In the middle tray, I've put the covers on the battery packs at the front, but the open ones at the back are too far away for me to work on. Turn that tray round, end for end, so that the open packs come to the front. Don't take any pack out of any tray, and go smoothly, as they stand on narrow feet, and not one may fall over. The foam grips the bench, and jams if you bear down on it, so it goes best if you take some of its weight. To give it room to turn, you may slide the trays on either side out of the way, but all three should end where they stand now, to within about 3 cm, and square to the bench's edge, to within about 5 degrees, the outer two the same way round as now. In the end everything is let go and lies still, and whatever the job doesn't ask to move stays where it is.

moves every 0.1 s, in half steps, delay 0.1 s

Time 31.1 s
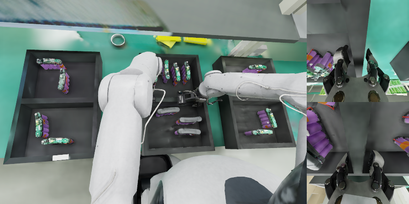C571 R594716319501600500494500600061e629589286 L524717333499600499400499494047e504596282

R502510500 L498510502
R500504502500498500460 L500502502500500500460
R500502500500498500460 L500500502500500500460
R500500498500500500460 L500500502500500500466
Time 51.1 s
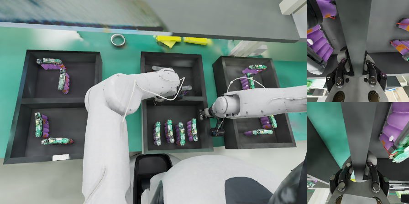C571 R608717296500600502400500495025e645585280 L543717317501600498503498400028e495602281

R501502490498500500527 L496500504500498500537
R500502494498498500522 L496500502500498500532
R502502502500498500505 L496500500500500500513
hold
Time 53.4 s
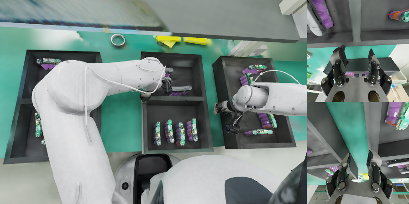C571 R622697299500600500402500521049e659571268 L522698316501600499503499400064e474584278

R535498512500518500500 L456500498
R543498512500522500500 L442500495500498500500
R555498517502528500500 L420500498
R534498510500518500500 L454500497
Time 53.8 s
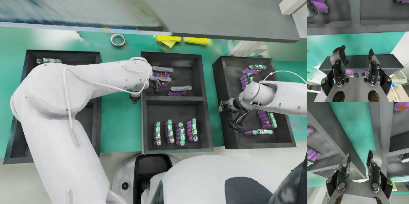C571 R631697302500600500407500537049e664572264 L508698315501600499504499400064e466582274

R535498512500518500500 L456500498500498500496
R543498514500522500500 L442500495
R555500517500528500500 L422500496
R534498510500518500500 L454498497
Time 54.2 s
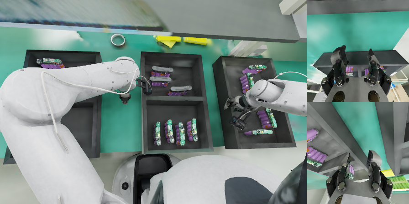C571 R638697304500600500412500548049e667573262 L499698314501600499505499400061e460581271

R535498510500516500506 L456498498
R543498514500522500506 L442500497
R555498517500528498500 L422502498
R534498510500518500500 L452500499
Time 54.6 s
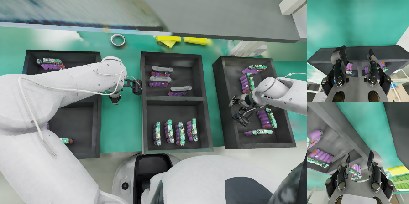C571 R646697306500600500420500560054e669575260 L488698314501600499504499400060e454581267

R534498510502516500500 L454498499
R543498512500522500500e504500496 L442498497
R555498517500528500500e502502498 L422500496
R535498514500516500500 L452500499
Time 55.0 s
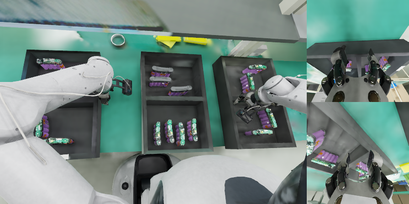C571 R654697309500600500430500571055e671576258 L477698313501600499504499400060e449581262

R533498514500516500500 L454500501e491492489
R541500512500522500500 L442498499e487492485
R553500515500528500500 L418498497
R534502508500516500500 L450500499
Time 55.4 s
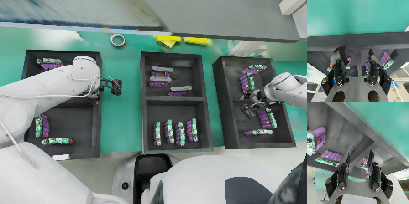C571 R662697312500600500440500580055e672576258 L466698312501600499504499400060e445580259

R536502508500516500500 L452500499
R541500510500522500500e496502508 L442500499
R553500515500528500500e493504510 L420500498e489496485
R534500510500516498500 L452500499e500490498
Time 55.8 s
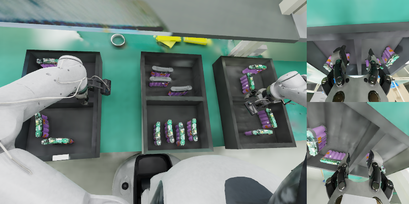C571 R670697314500600501453499588055e672578258 L454698312501600499504499400060e442580255

R535502510500516498500 L450500497
R541502510498522500500 L440502501502498500500
R553502515500526500500 L420504498
R532504510500516500500 L450504495e504496504
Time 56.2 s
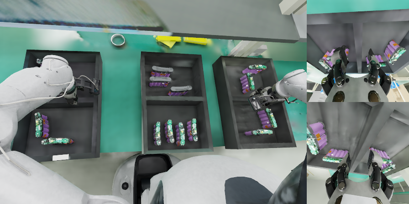C571 R680697318501600501467500595055e671580260 L441698312501600500506500400060e441580254

R534508508500516500500e489510515 L452506495e509496511
R539510510498522502500e487516521 L438506497
R551508513498522498500 L424508498
R534508510500516498500 L450510493
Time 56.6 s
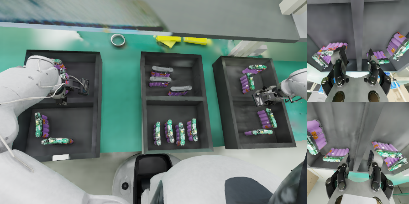C571 R686699319500600500479500598055e671583262 L432699311502600500506500400060e441581254

R524506509500512500500 L460508496e509506513
R524506507500512500500 L464508498e513504517
R524506507500512500500 L462506496
R516504505498510500500e485510517 L470506496
